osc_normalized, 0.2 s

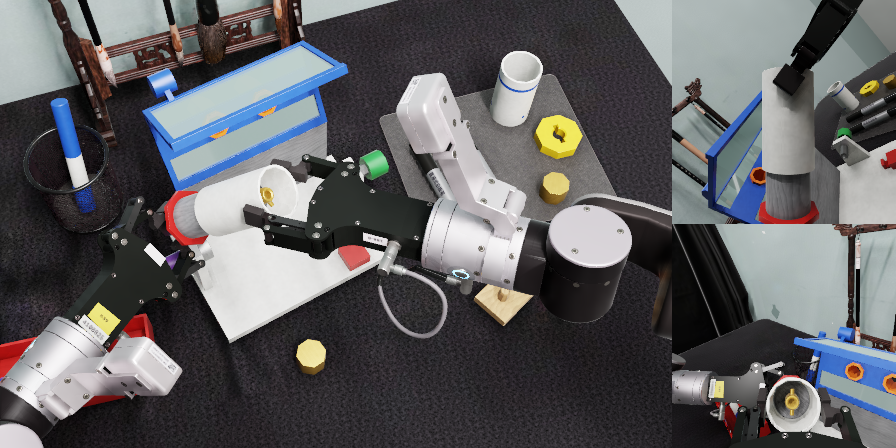R 478 3 231, 59 79 -13, 77 -61 -18, 47. L 527 94 141, 68 -73 -7, -55 -43 -72, 22. Camera 119 59 840, 46 -14 -88, -29 -96 0

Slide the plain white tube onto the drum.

[0.016, 0.025, -0.026, 0.000, 0.000, 0.000, 0.95, 0.000, 0.000, 0.000, 0.000, 0.000, 0.000, 1.00]
